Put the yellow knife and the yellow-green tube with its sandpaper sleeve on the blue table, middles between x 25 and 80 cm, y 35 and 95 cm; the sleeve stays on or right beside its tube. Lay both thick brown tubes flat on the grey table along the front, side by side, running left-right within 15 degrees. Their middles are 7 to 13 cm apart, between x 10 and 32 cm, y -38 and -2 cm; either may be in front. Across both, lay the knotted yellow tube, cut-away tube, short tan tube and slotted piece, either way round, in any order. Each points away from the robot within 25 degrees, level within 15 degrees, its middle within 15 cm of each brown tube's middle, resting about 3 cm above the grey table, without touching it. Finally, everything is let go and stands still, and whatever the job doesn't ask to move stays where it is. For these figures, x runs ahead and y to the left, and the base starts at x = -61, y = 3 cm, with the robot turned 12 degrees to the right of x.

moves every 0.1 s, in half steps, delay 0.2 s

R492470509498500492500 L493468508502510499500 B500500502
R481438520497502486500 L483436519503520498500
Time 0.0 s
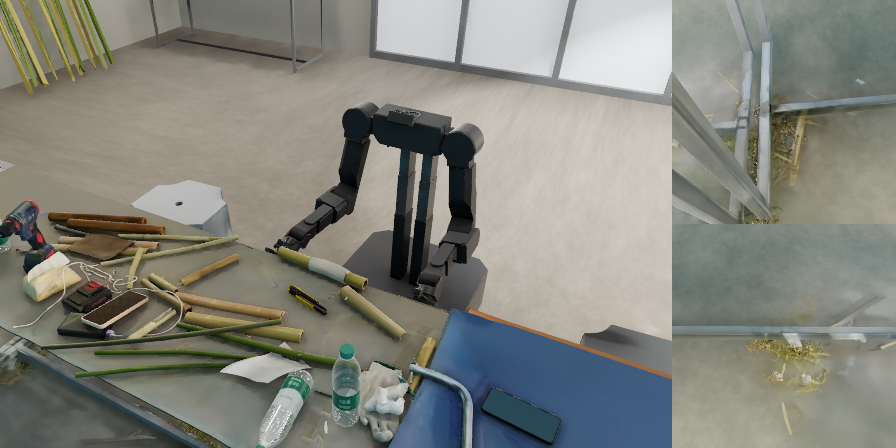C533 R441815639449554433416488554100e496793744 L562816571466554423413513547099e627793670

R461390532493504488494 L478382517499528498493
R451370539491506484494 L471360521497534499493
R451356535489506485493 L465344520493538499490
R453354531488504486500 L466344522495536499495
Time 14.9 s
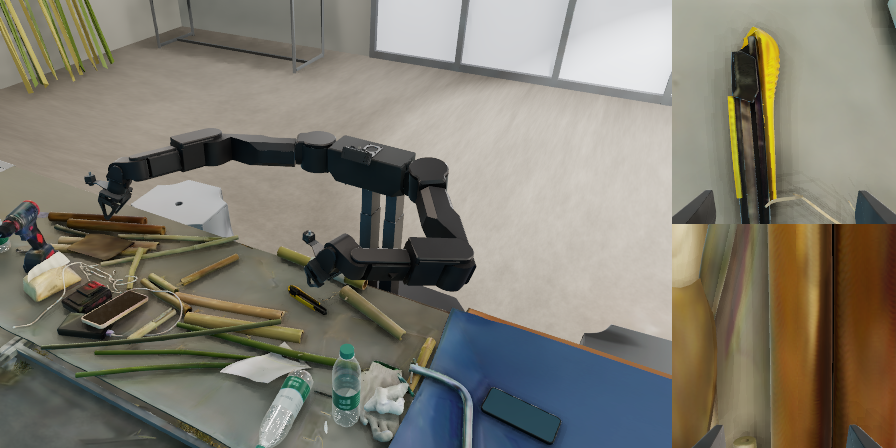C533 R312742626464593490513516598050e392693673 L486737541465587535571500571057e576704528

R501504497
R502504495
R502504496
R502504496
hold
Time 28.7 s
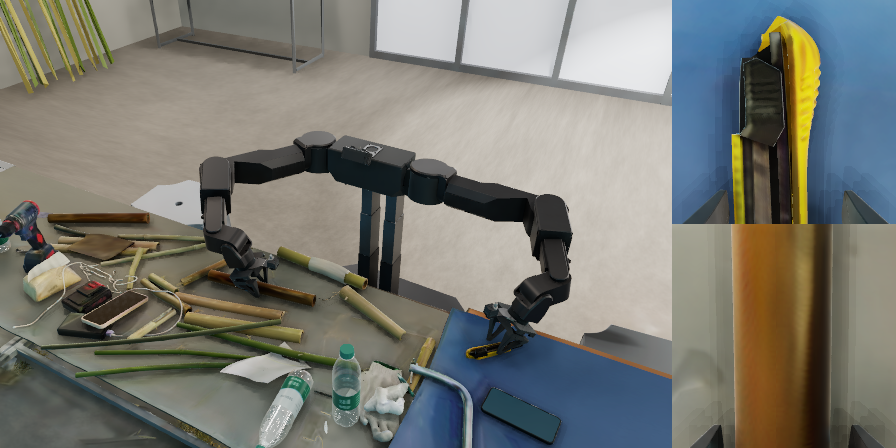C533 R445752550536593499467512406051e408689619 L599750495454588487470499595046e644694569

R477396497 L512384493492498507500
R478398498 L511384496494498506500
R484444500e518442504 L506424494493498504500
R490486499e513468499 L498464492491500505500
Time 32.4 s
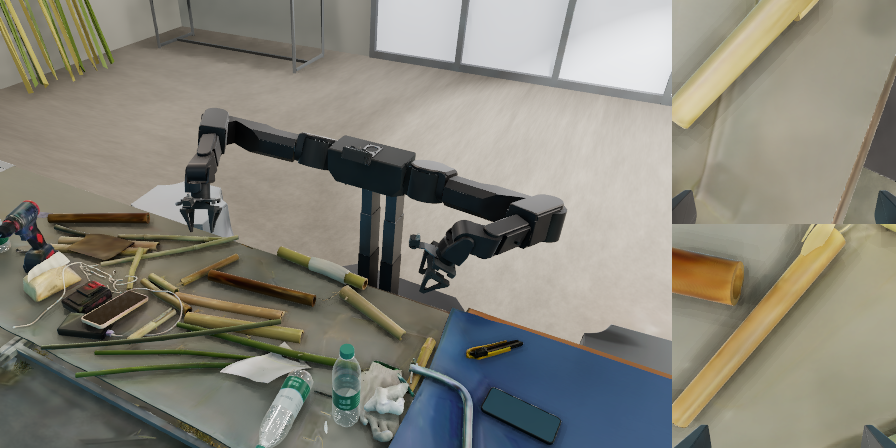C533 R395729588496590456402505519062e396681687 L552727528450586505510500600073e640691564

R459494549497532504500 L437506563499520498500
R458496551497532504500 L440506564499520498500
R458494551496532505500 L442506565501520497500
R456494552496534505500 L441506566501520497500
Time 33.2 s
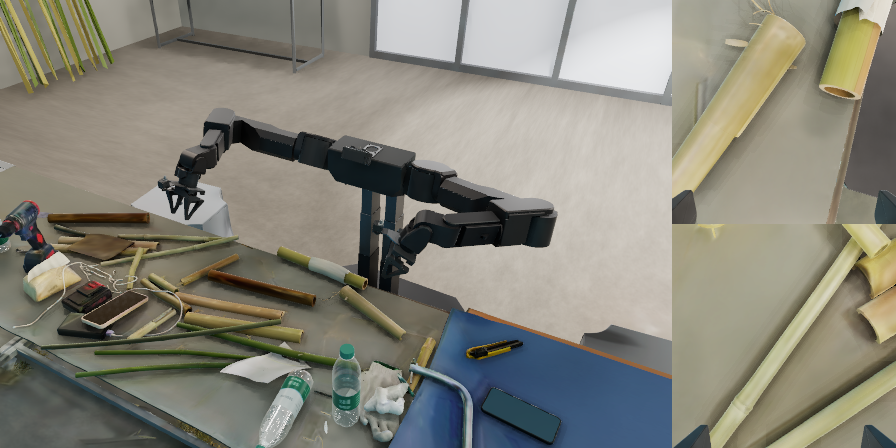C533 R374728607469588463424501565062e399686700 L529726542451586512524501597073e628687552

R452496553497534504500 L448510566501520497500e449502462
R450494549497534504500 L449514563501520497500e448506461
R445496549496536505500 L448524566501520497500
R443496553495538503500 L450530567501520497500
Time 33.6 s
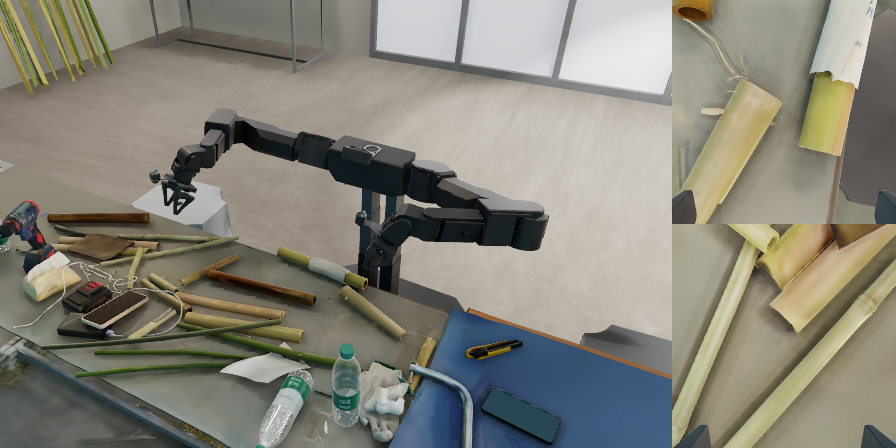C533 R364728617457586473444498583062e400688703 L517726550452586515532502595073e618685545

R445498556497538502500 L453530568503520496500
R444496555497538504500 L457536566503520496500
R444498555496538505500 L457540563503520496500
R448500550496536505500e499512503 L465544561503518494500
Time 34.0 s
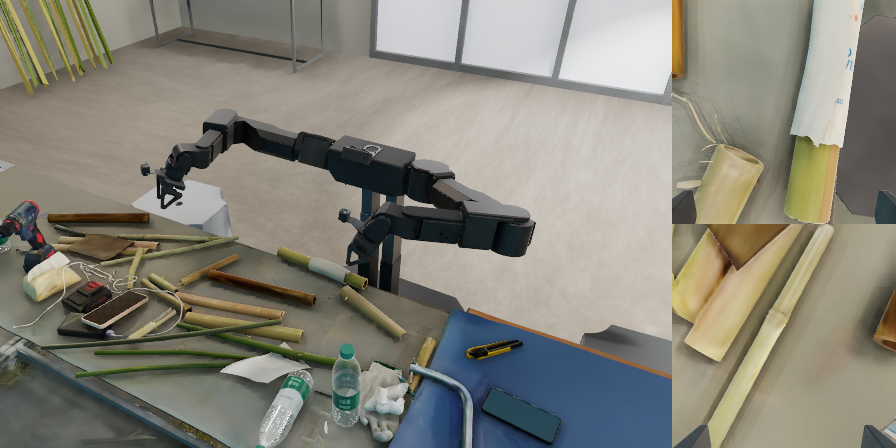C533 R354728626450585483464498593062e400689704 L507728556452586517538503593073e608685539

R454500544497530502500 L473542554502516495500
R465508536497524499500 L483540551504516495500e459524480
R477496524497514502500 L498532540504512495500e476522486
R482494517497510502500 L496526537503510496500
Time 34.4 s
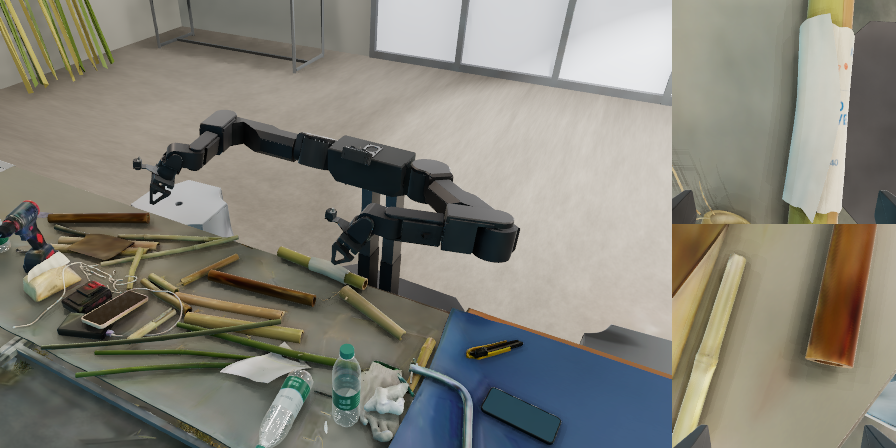C533 R345728634446584493485498599062e399689703 L499734562454586521544502590073e598686535

R481494520497512502500 L495520535501510497500
R480496521497514502500 L495522540503512498500
R482496517498512501500 L497524536503510496500
R486498515498510501500 L500524532503510496500
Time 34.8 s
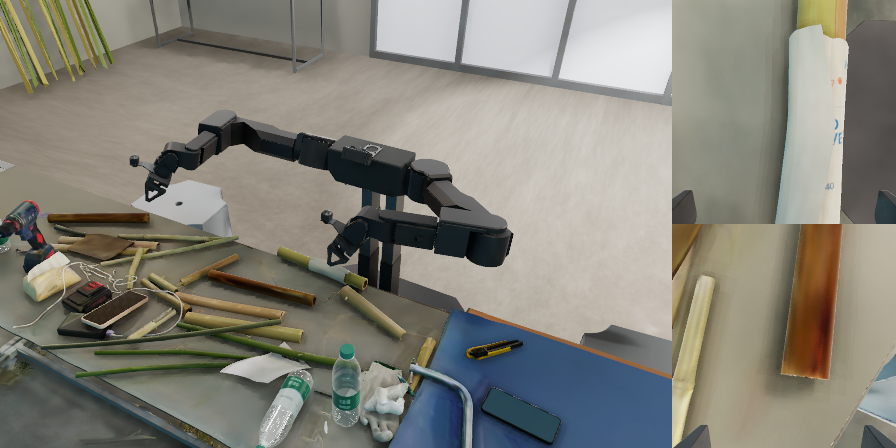C533 R342728637444583496491499600062e399689703 L497735563455587521546502589073e595688533

R487498514499510503500 L499522535503510496500
R488500511498508501500 L500524532503508496500
R489500509500506500500 L501524530503510496500
R492498507 L506522531504510495500
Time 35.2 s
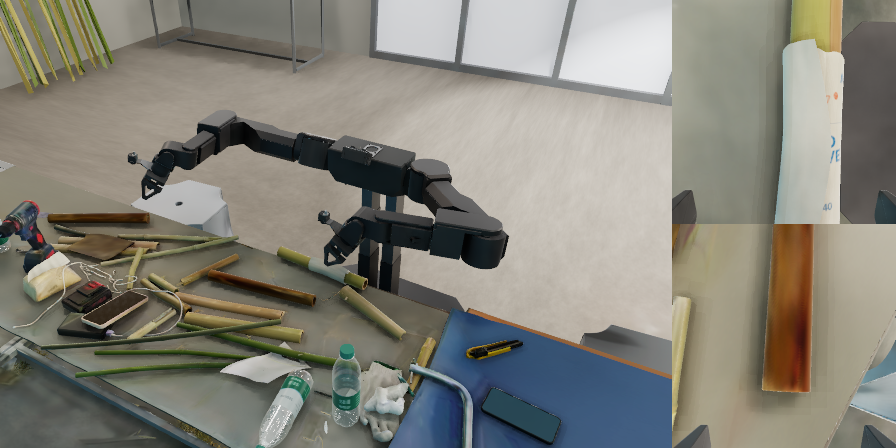C533 R340728639444583499497500600062e399689703 L495736565454587521547503588073e592688533

L509520525504506495500
L509518520503504496500
L510518522503506496500
L510518522503506496500
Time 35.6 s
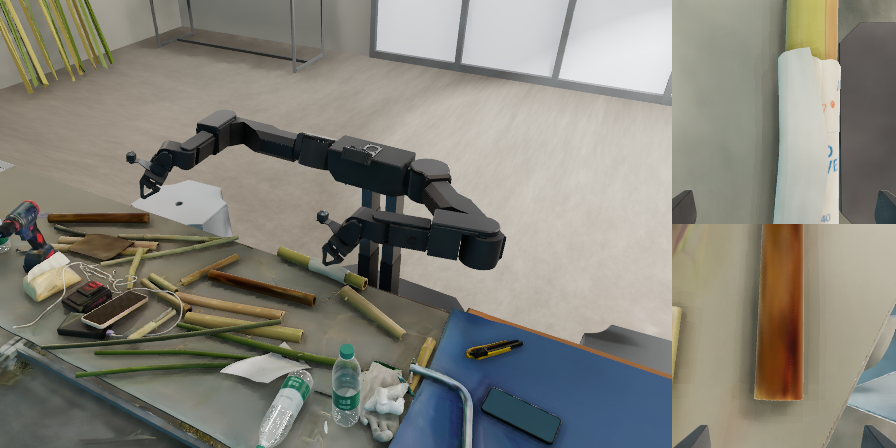C533 R339728640444583500499500600062e399689703 L494737565455586522548503588073e591689532

L510518522504506495500
L509512520503506496500
L506506515
L503504510
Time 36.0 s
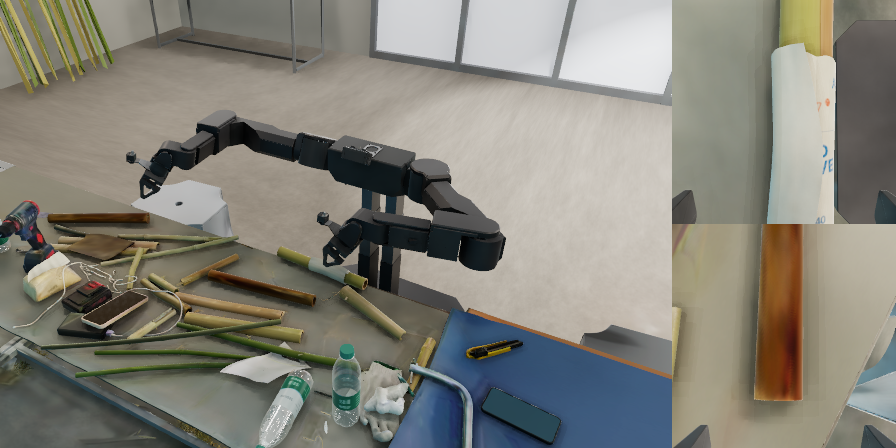C533 R339728640444583500499499600062e399689703 L495739567456587523549501587073e591689532

L501502506
hold
hold
hold
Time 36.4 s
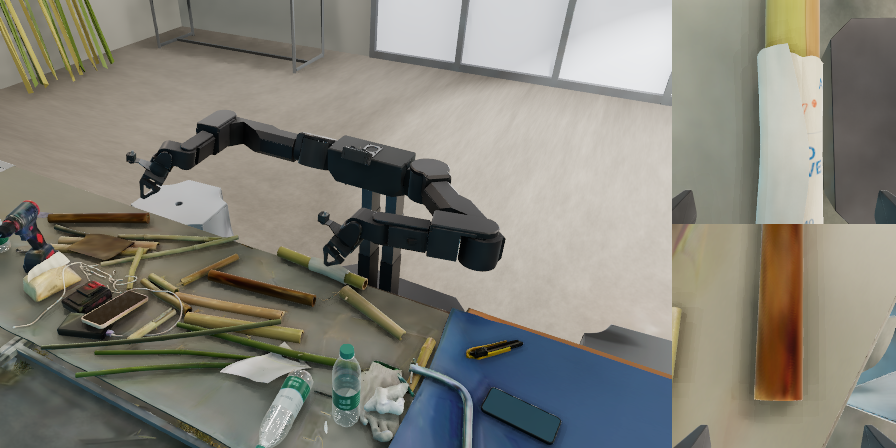C533 R339728640444583500499499600062e399689702 L496739568457587524550501587073e590690532

hold
R478510498 L496510505
R458520499 L489518509
R441532501500504500500 L484526512
R435530502498506501500 L482526513
R433530503 L483528510
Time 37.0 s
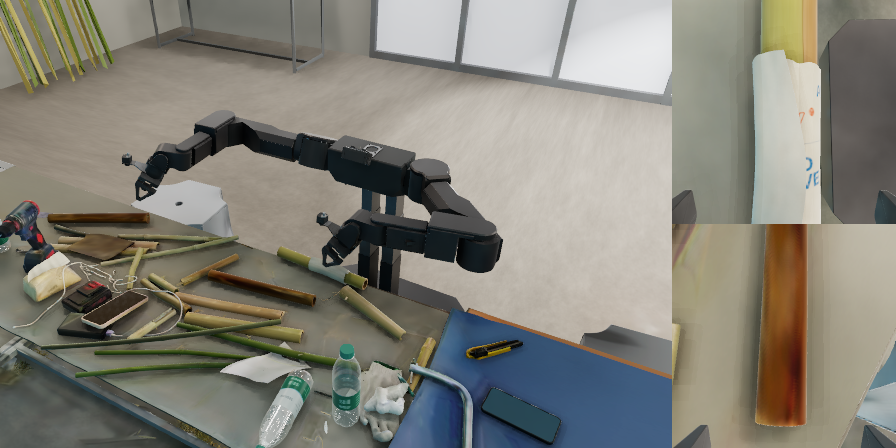C533 R332731639443582500498499600062e398689700 L494742570457587525550500587073e588691531

R431526504 L484530512
R431528507499506498500 L484528509
R431530507499506498500 L483526510
R430530505500506500500 L485526506
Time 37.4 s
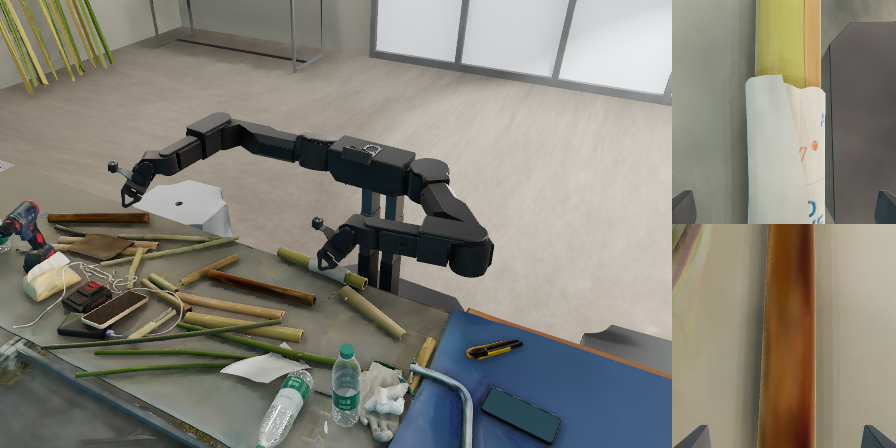C533 R319737639443582500499499600062e396689693 L491747572457587525550500586073e583694530

R431530507498506501500 L485526506
R439540509497506499500e487524452 L488526502
R445550513499508498500 L487524501
R454558512499506498500 L489520497
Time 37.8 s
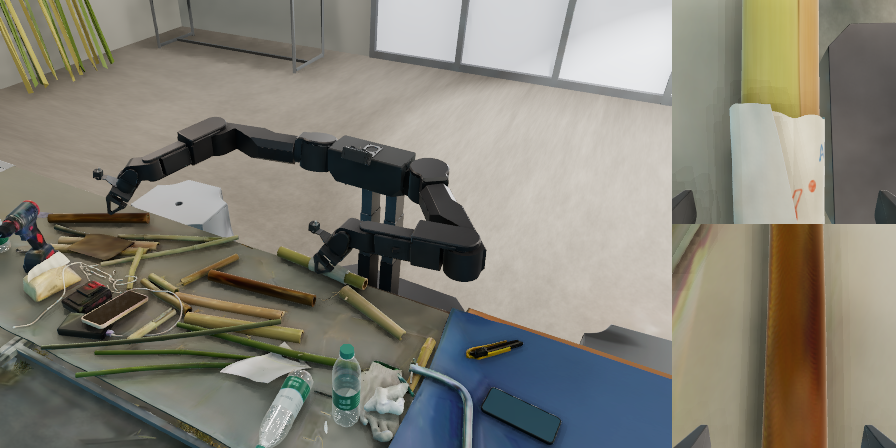C533 R307744638443582500499500600062e393691683 L488752574457587525551500586073e579697529

R459550509 L490516494e492522498
R471538510 L488514491e495520498
R479530512 L486512492
R490516506498504501460 L485502486497498504460
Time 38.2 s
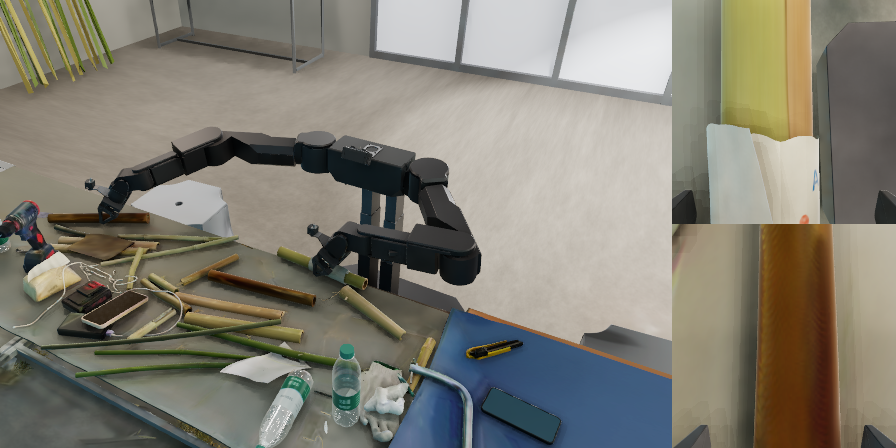C533 R299754639443582501500498600062e392695674 L488756576458587526552499585073e576700528

R497506502498502501460 L488500484497498502460
R503502496497500499468 L490498483497496502460
R501502497497500499481 L490498483498496501477
R503502496497500499481 L490498483498496501477
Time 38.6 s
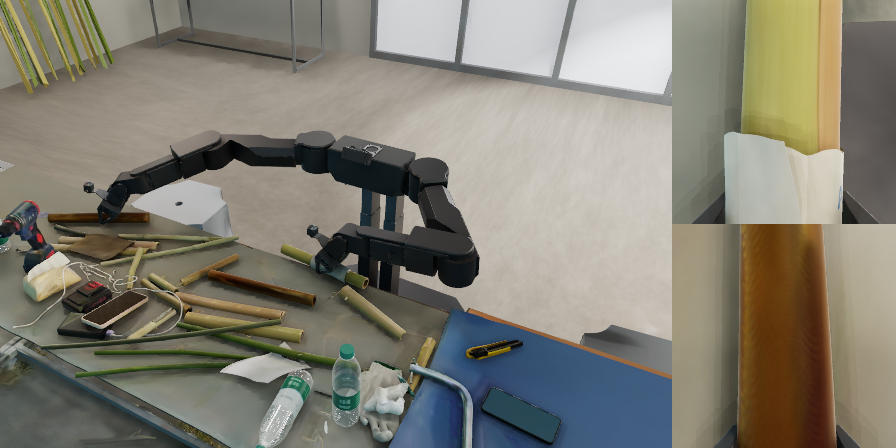C533 R298755640443582502501498600036e391697672 L487757577458587526553499585040e576701528

R501502497497500499481 L490498483499494503477
R501488497 L490484483499494503490
R502476499 L493474483
R502448499 L492442486
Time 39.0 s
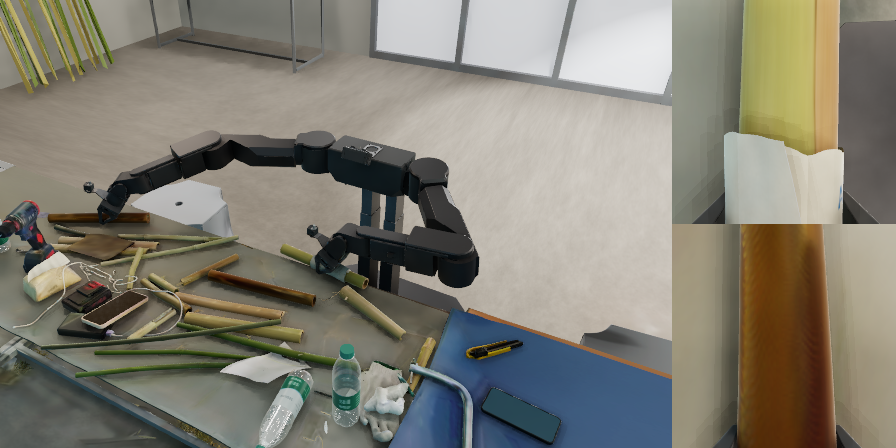C533 R298755640443582502502499600036e391696672 L487757577458587526553500585040e576700528

R498420497 L492418486
R497400495 L488396484494498506490
R497398502 L493392488496498505490
R498436505e504486516 L492428491497498506490e509474504
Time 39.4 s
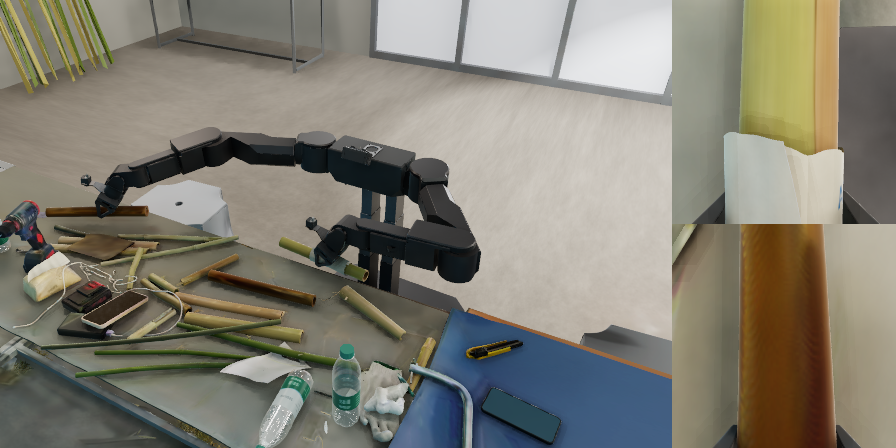C533 R298741638444583502501499600036e392692673 L487743576459587527552498585040e577695529

R497474504e500500512 L491466489498498505490e505498502
L495496491
R501504506 L495498491
R500500504 L495494491
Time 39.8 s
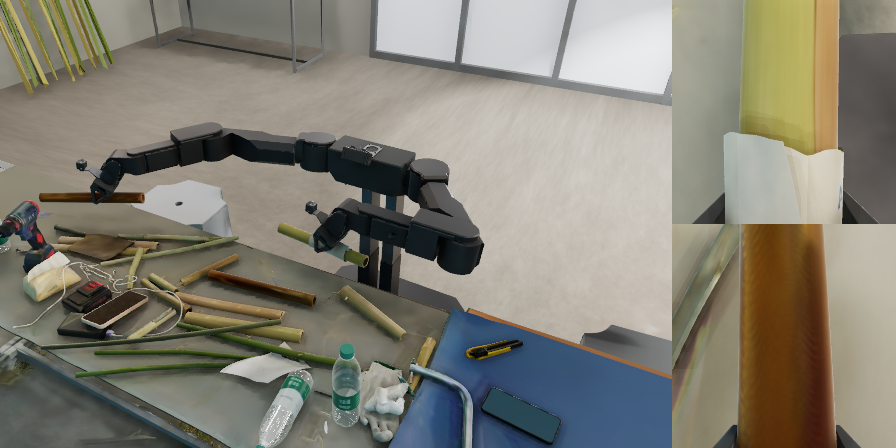C533 R298735639443582502501499600036e392689675 L487736576458587526553500585040e578691530

R500500504 L495494491
L496496493
L497496495
hold
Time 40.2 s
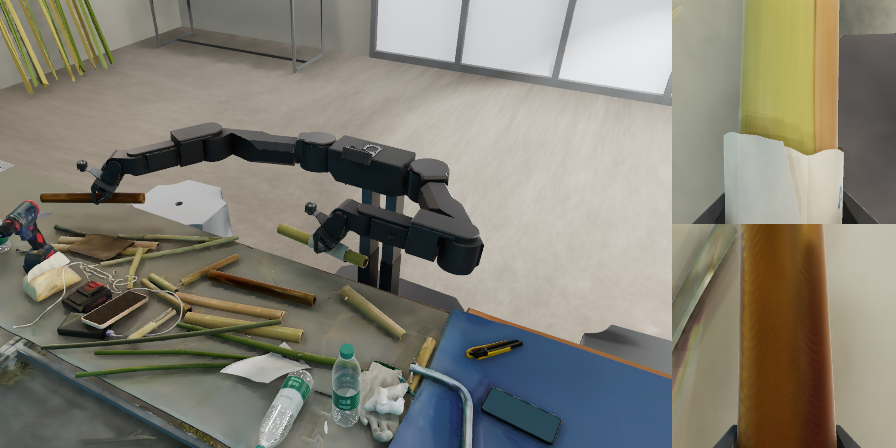C533 R298735640443582502502499600036e392690675 L486736575457587525552500586040e578691530

hold
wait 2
R517486493500490500490 L516484488500492500490
R535470485500478500490 L533468477500484500490
R549458477498470501490 L550458463497480502490
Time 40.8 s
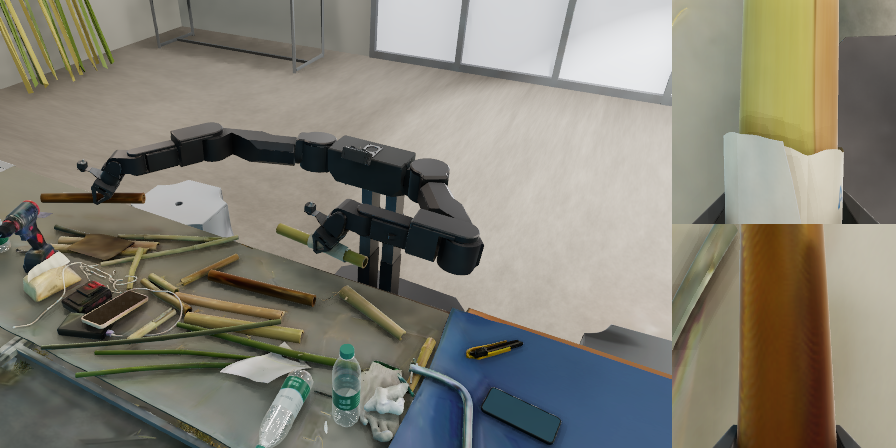C533 R299736639444583500500499600036e393689678 L486735575457587526550499587040e581690530

R555458471497468502490 L559458467495484503490
R540476473499476503490 L547478494497494502490
R543480471501476502490 L550486495497494499490
R552482471501472502490 L559490490497490499490
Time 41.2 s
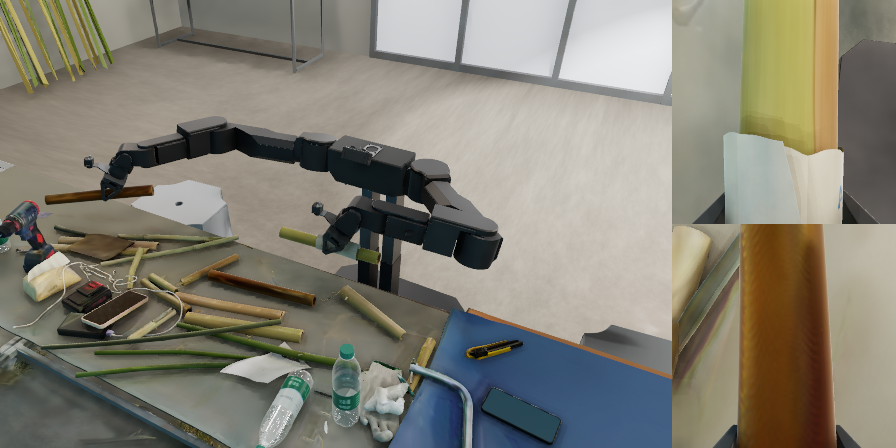C533 R308729635445583489482501598036e395689689 L494728564453586518535500594040e592688533

R563482469499468503490 L570490474496486500490
R565488473499468503490 L570496474497486499490
R565492468499468503490 L564500480498488501490
R565490465499470503490 L564500480497488499490
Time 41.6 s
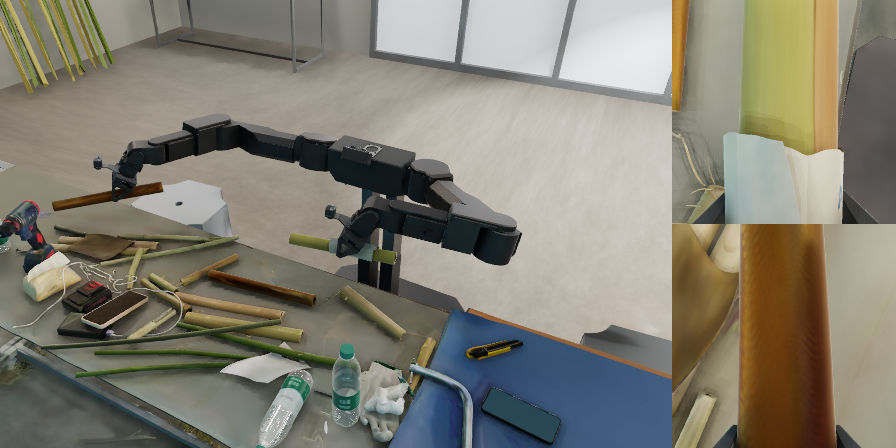C533 R321728630449583478460500592036e397690697 L505727555451587512522499598040e607688538

R564488466498470504490 L568500478497486499490
R564486466498470504490 L563500478497486499490
R563486469497470502490 L563500478497486499490
R564486466497470502490 L561500477498486501490
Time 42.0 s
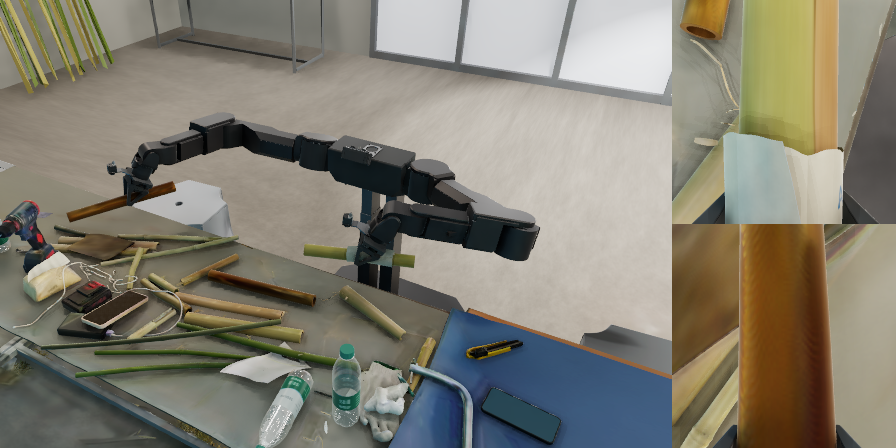C533 R332729625454583470445499583036e399691703 L516727548451587506510499599040e618690544

R563484469497470502490 L559498471498486501490
R565486468497470502490 L561498466497484499490
R564486471497472502490 L560498459497480499490
R566486470497470502490 L559496450498478501490
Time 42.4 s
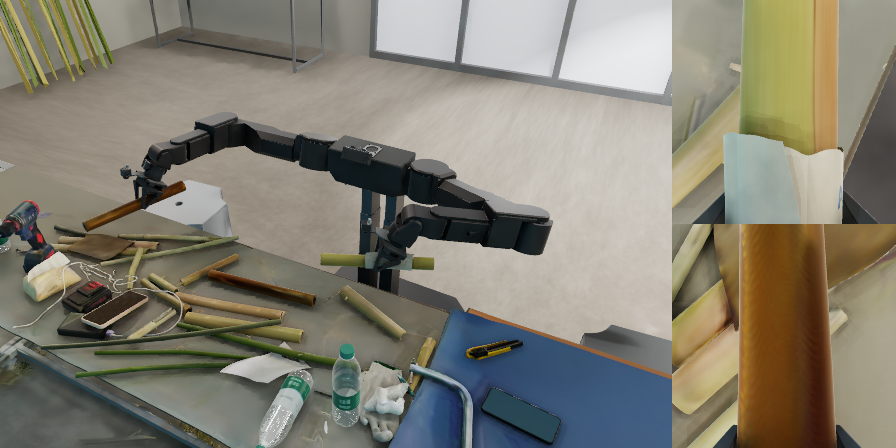C533 R344729619461583461428499570036e400692706 L528727543451587501501499600040e629691552

R565484468497470502490 L560496448497478502490
R561484470497472502490 L560498448497478502490
R561486470497472502490 L563498448497478499490
R562486472497472502490 L563500448499478498490
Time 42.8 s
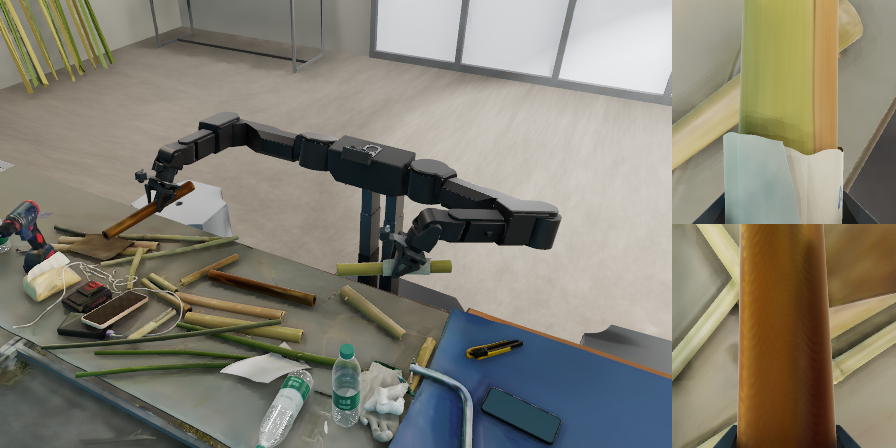C533 R358729613471584453414500551036e401693708 L540727533450587493486499599040e638693561

R562486472497470502490 L563500448497478499490
R564486471497470502490 L565500447497476499490
R562486472497472502490 L565502449500476500490
R563486469497472502490 L563502448500478500490
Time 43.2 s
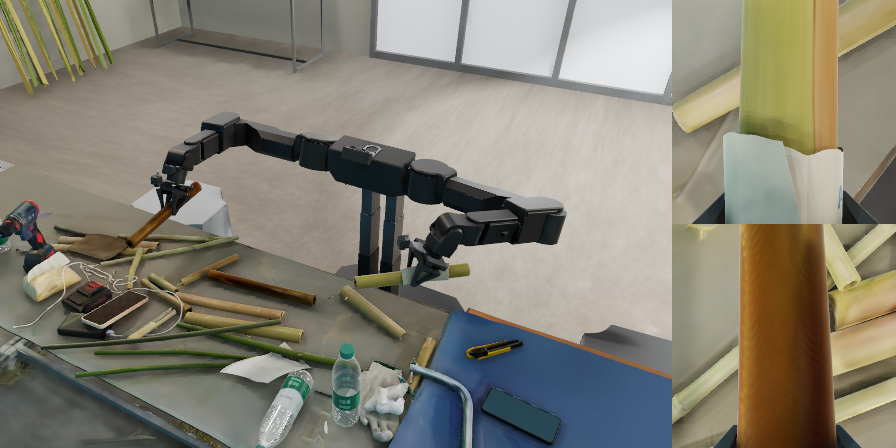C533 R369729609481584449406500535036e401693709 L550727525452587487474500597040e643694567

R564486466497472502490 L565504447499478498490
R564486464497470502490e491508484 L565504449499478498490
R568488462497470502490e488508479 L566504451499478498490
R568500466498472501490 L568504450499478498490
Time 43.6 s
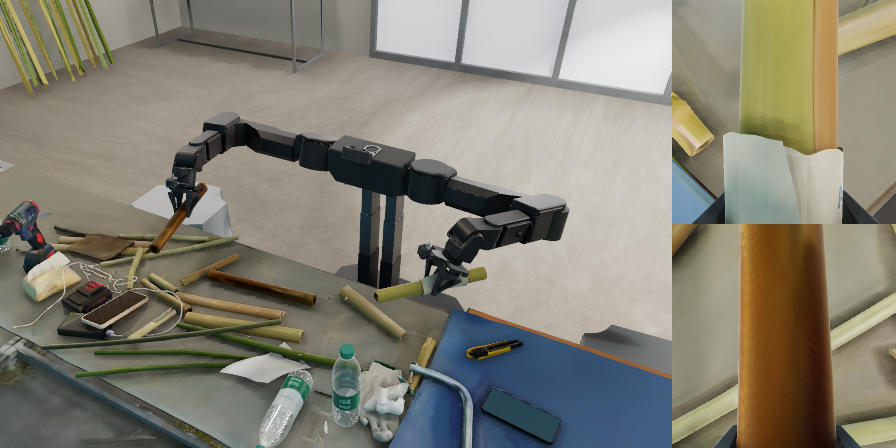C533 R383727603492583444401500515036e400693707 L563726515454586480460500592040e646695572

R569494468498470501490 L566504451499478498490
R569488463497470502490 L568506450499478498490
R568492462498472501490 L567506453502478499490
R569492463498470501490 L569508452501478497490
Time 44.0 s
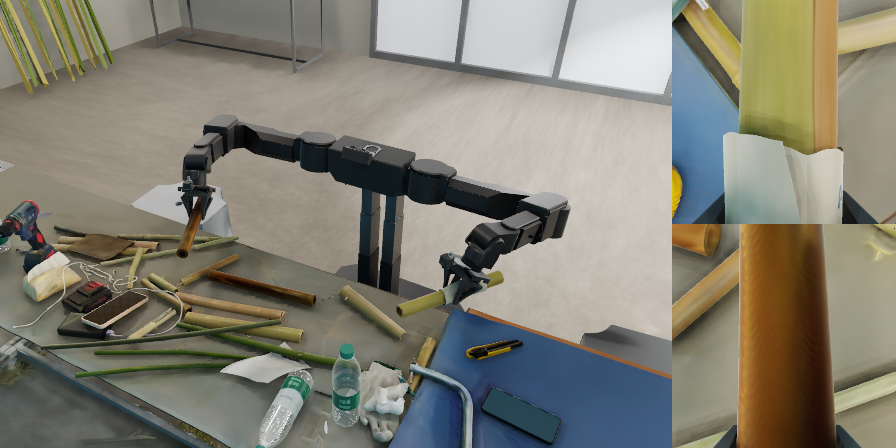C533 R394728599501583444400500498036e399694704 L572726507456586474450500587040e648695575

R568492466498470501490 L569508452501478497490
R566494467498472501490 L569508452502478499490
R568494466497472502490 L570508453501478497490
R568494466498472501490 L570510453501478497490
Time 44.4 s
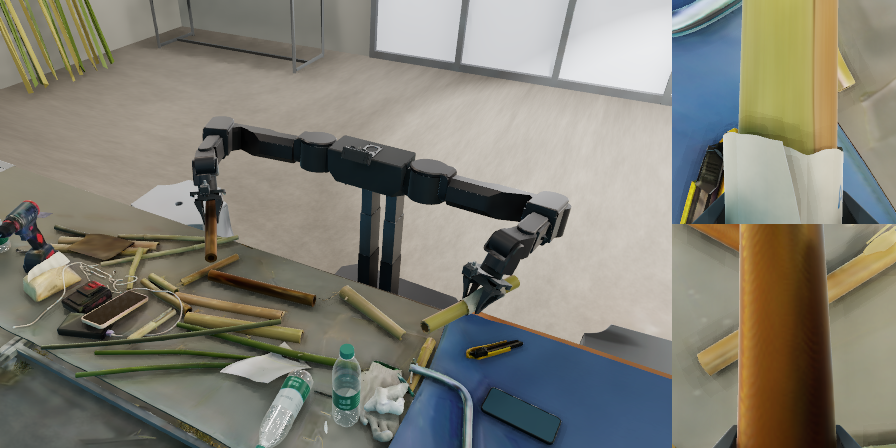C533 R406728593512583446402501479036e397693697 L584725498459586469439500579040e649695576

R569494468498470501490 L568510454502478499490
R569494468498470501490 L570510453501478497490
R567494469497472499490e487510448 L568510454502478496490
R569494468497472499490e486512443 L566510454502478496490
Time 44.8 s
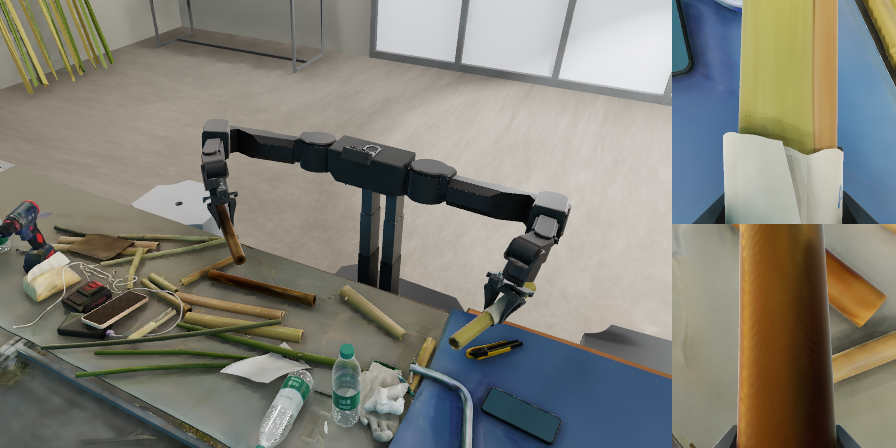C533 R419727588522583448408500461036e394692689 L596725489464586464429500570040e649695576

R569498468499472498490 L562508451501480497490
R570496470500470500490 L558506451502482499490
R567494469498472501490 L560508452501480497490
R565494468498474501490 L562506451501480497490
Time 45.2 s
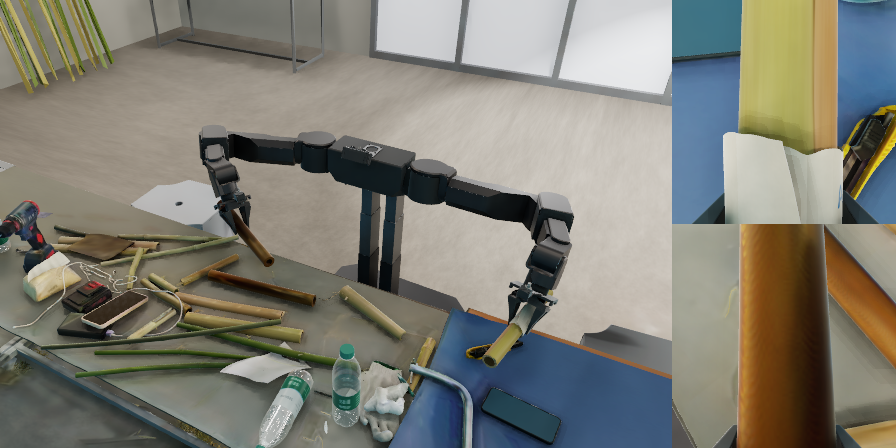C533 R432728583532583454417501444036e392693679 L609726481469586460420499560040e647695574

R565494468497472499490 L559506453501482497490
R564496466497472499490 L559504450501480497490
R560504464499472498490 L559504453502480499490e480510468
R555512462499472498490e503520425 L560502452500480500490e476510465
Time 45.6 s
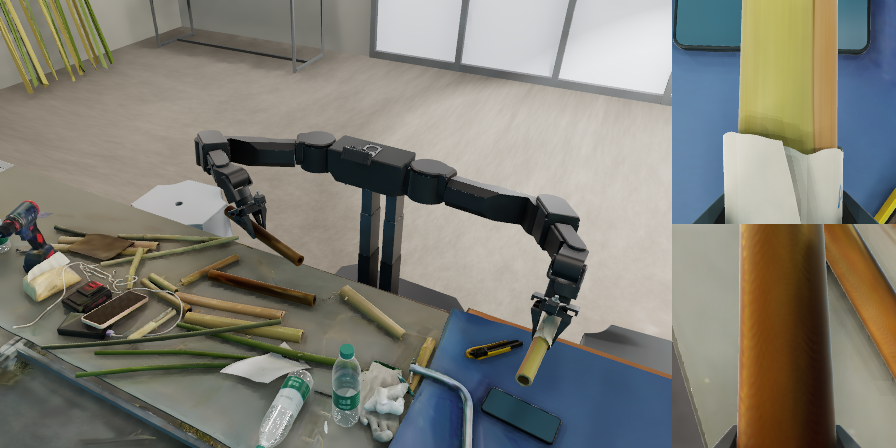C533 R446728578540583461430500428036e392693666 L620727472476587457413500549040e645695569

R545532465499474498490e504532429 L557520454501478502490
R539544471499474498490 L558530456502476499490
R527550475499474498490 L547546465502478499490
R520556475500476500490 L539560471502478496490
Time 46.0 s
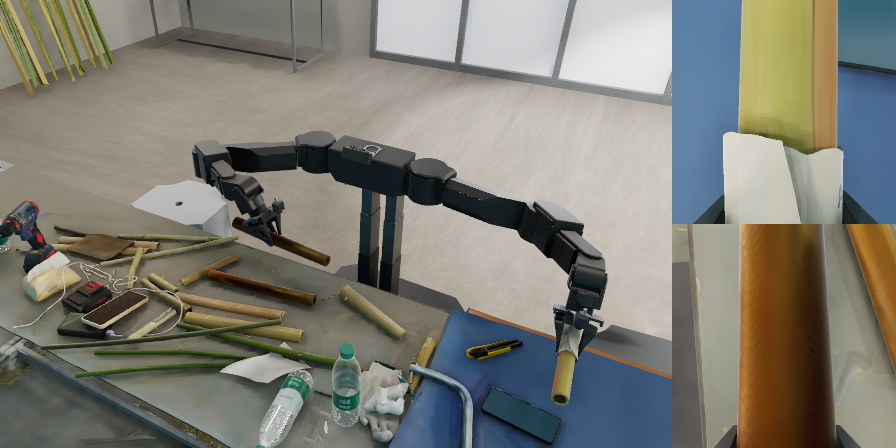C533 R457733575548582471448500414036e392697654 L632728463481586453407499536040e641696564

R517566477503480498490 L531578482506480494490
R516568479503480498490 L526580485504482495490
R507564484502488499490 L514578492505490497490
R501560486 L503574498505498497490
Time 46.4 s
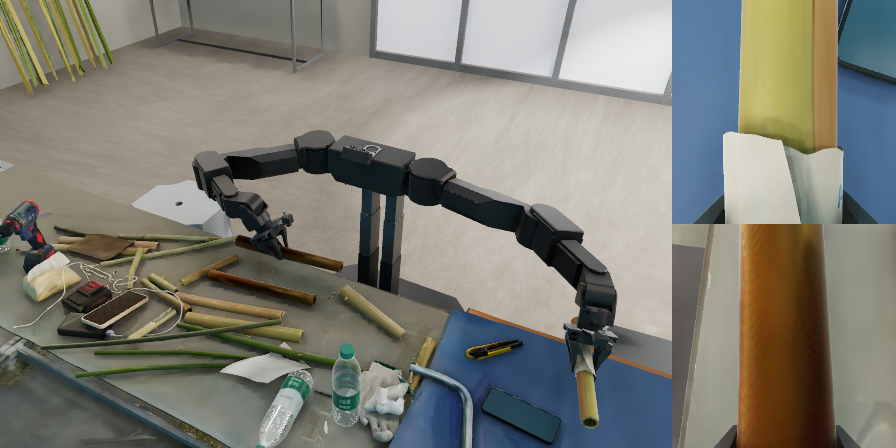C533 R461744572553582480466499406036e394703646 L639739458489585449402500522040e638697560

R497548490 L498562501
R498538492e503534494 L497554502
R500520491502502499517e503524494 L496532500503502498526
R501508490501502497517 L494520501503502498526
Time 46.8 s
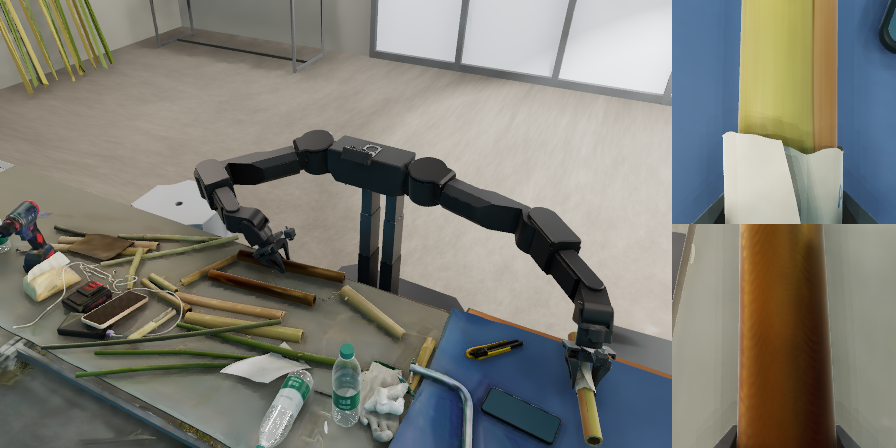C533 R462754572553582481467500406036e394709643 L640749457490586450402500520040e637699558

R499498489498502501515 L496510500502500499522
R498498488 L495510503
R500498491 L495510503
R500498491 L493510504
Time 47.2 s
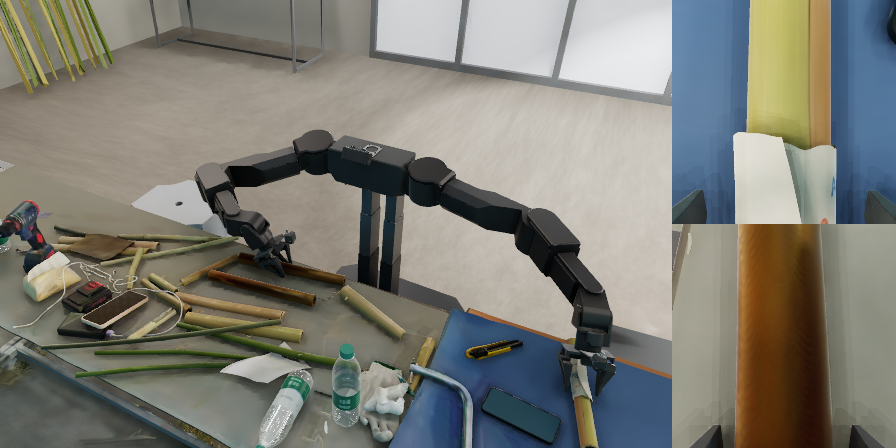C533 R462755572554582482466501406052e394711643 L640750457490586450402500519064e636699558

R498500492 L495510503
R489486497 L496492509
R480472502 L498474517
R474438503 L494436517
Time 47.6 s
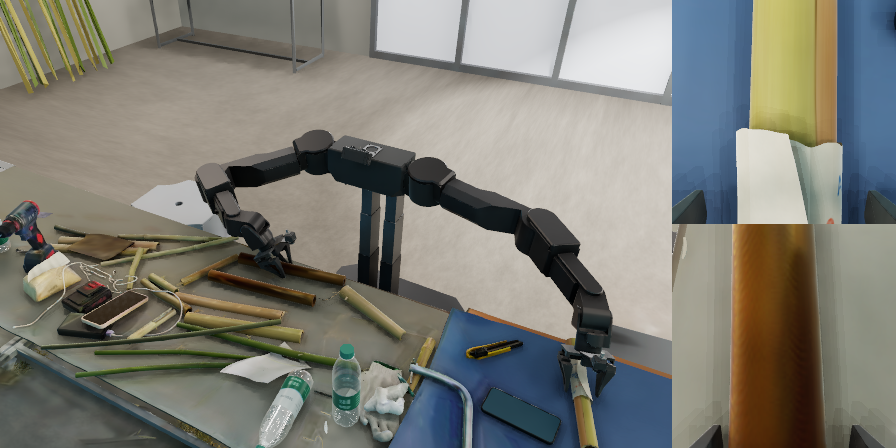C533 R462754571554582482467501406052e394709643 L641751458491587451402500519064e637698559

R470416503 L493402516
R469402502 L491380508492504502500
R474402503 L488378507494506501500
R483444503 L489418501494504501500
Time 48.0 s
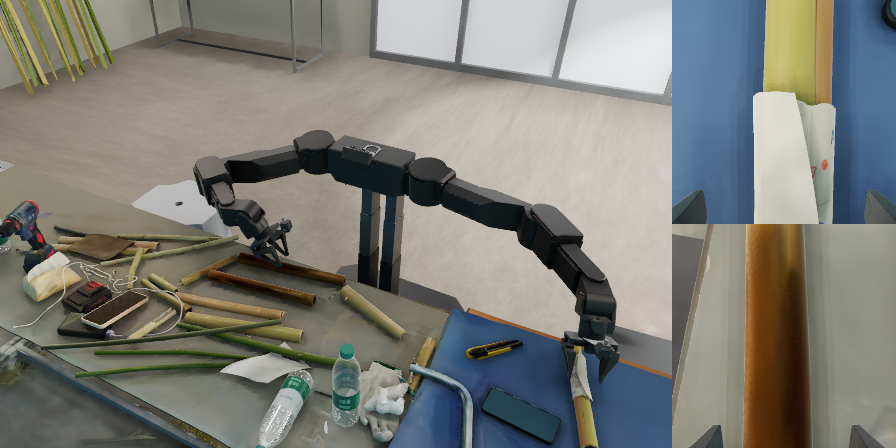C533 R459740572554582482467501406052e394703645 L641739462491588454402500519064e640697562

R487486501 L488460495492502502500
R491512505 L492490498
R491512505 L487492498
R491512505 L489492497
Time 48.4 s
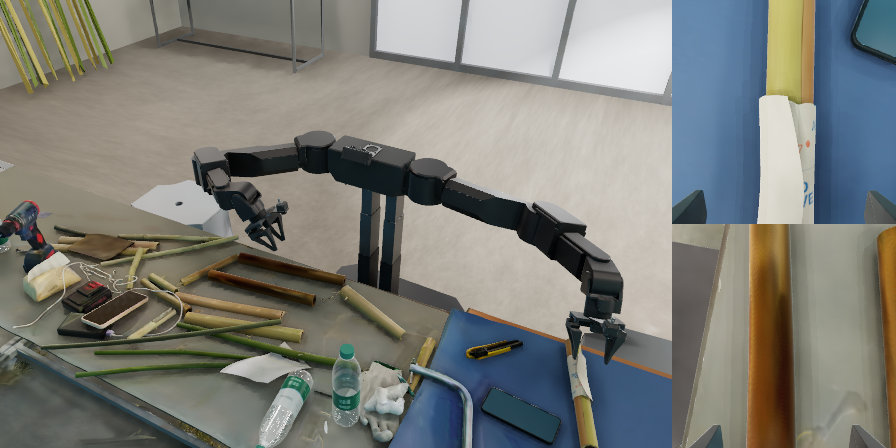C533 R458730572554582480467498406052e394697646 L642729463490587452402499518064e641695564

R493512504 L490492499
R495508503 L493494499
R497504502 L495496498
hold
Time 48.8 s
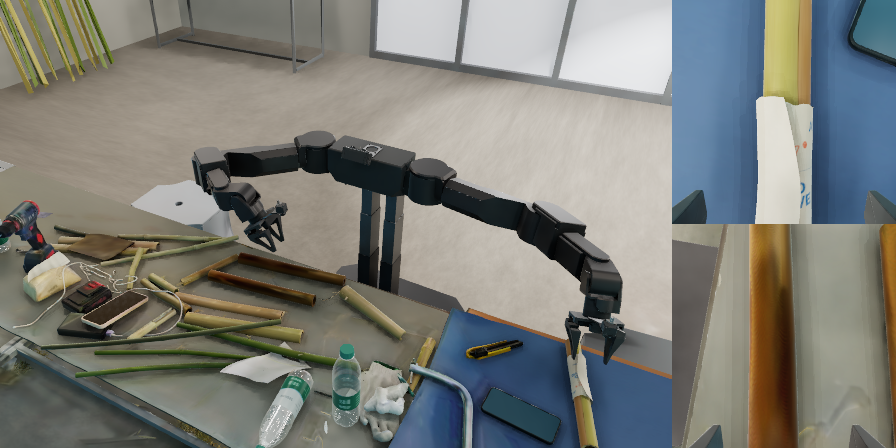C533 R457732572554582480466499406052e394697646 L640729463490587452402500520064e641695564

hold
hold
hold
hold
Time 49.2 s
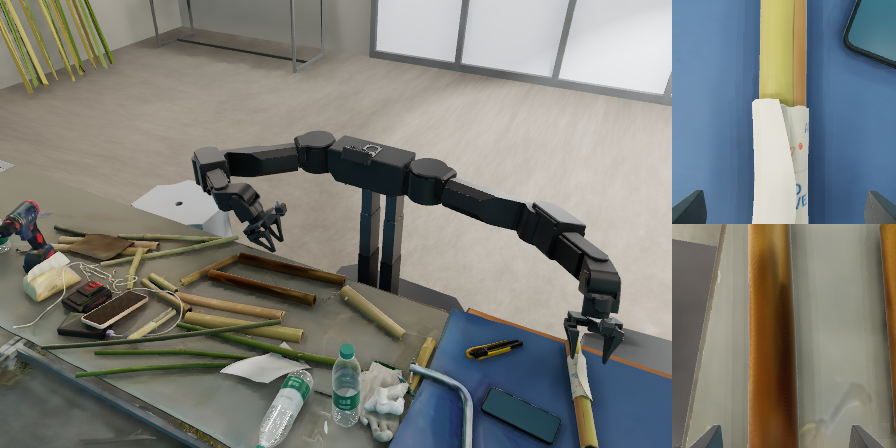C533 R456732572553582480465500406052e394697647 L640729463490587452402500521064e641695564

R493500495500508500500 L484498512499510498500
R483498487500516500500 L466498521503518496500
R475496484500520500500 L448498534504528495500
R472492479500524500500 L438500537504532495500
R470490476500526500500 L438502540505534493500
R467488475499526503500 L437506543508534493500
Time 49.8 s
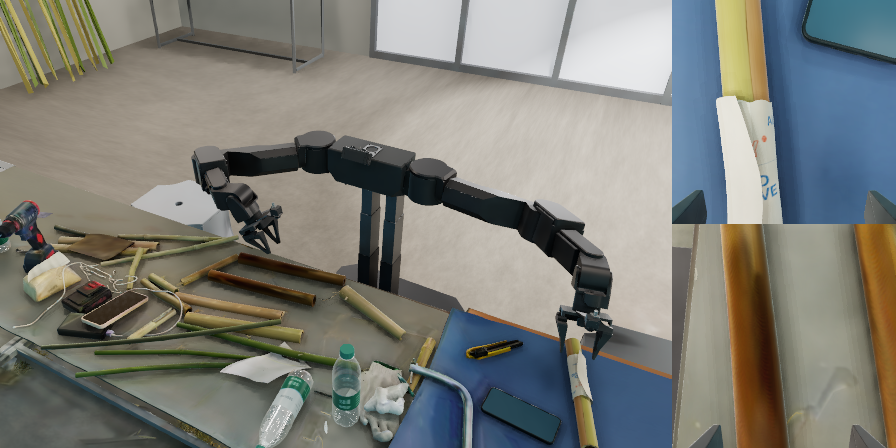C533 R452732569550583475453501412052e393697649 L632727467486588454406503535064e642695566

R467488475499526503500 L436508541508534493500
R467484475497526502500 L436508541505534493500
R467484475497526502500 L437508543508534493500
R468484477498526501500 L438510544508534493500
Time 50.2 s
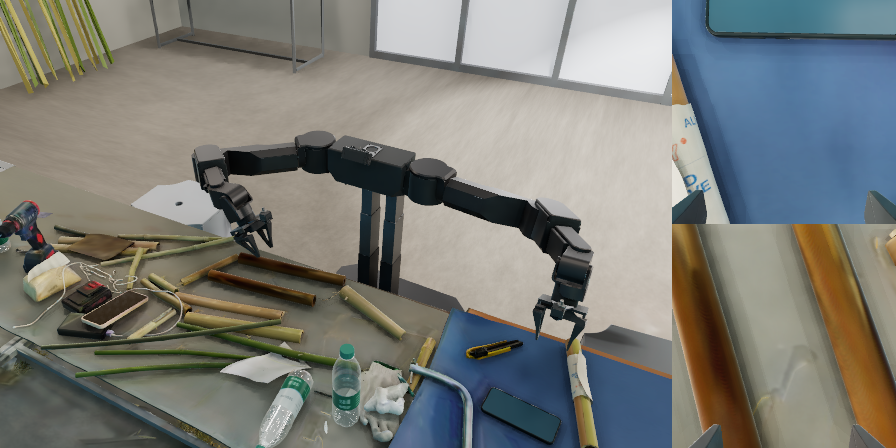C533 R446732565544583467437502422052e393697650 L620726474480590460417507556064e644695568

R468482477497526504500 L439508542508532493500
R467482475497526504500 L438510544508532493500
R469484478499526503500 L437508543507534492500
R468486477499526503500 L433508545507536492500
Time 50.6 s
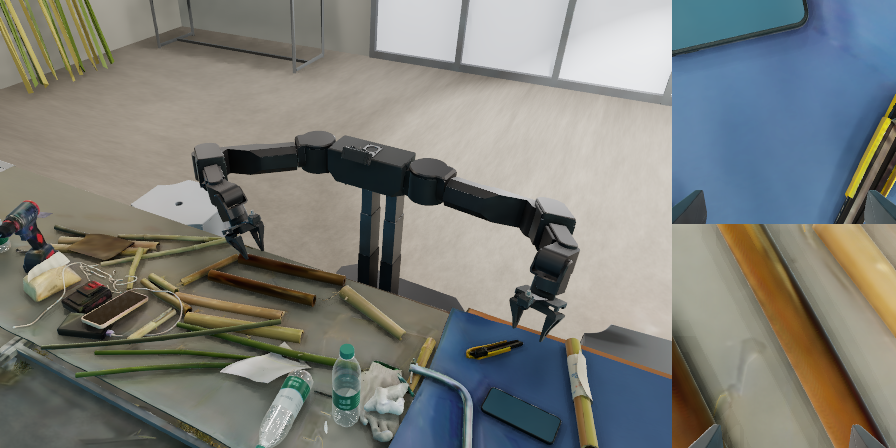C533 R439730559535584459422502438052e393695652 L607726483477592470434508575064e644695568

R470484476497526504500 L431508541508534493500
R470484476497526504500 L427508541508536493500
R475484475498524501500 L426508540508536493500
R474484474499524503500 L427508541508536493500
